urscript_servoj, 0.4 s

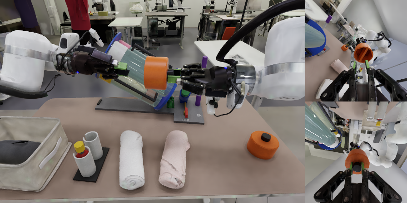R joints 34 -34 -17 -154 98 119 47, 374 -94 339, 15 99 1, -98 15 -14, 32. L joints -11 -10 0 -131 -85 94 65, 412 54 345, -19 -98 -10, -55 3 83, 34. Camera -94 -39 568, 82 1 -57, 0 -100 -2
servoj([0.5963, -0.5970, -0.2941, -2.6927, 1.7190, 2.0794, 0.8133]) # right
rq_move(162) # right
servoj([-0.1937, -0.1769, -0.0025, -2.2816, -1.4887, 1.6354, 1.1365]) # left
rq_move(155) # left

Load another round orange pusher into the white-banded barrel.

servoj([0.5968, -0.5937, -0.2949, -2.6902, 1.7159, 2.0803, 0.8132]) # right
rq_move(254) # right
servoj([-0.2107, -0.1923, -0.0044, -2.3513, -1.5816, 1.6383, 1.1508]) # left
rq_move(154) # left
